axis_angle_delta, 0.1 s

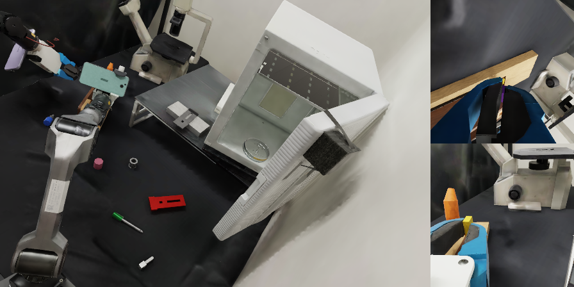R 621 112 111, 88 44 -19, 44 -90 -2, 8. L 541 236 92, 67 -13 -73, 69 46 55, 0. Camera -174 -509 867, 74 13 -66, 47 -80 37

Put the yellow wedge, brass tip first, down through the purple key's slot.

right position: -0.1 -0.1 -0.7; rotation: 0.55 0.81 0.21 2.3; gripper: 0.0
left position: 0.0 0.0 0.0
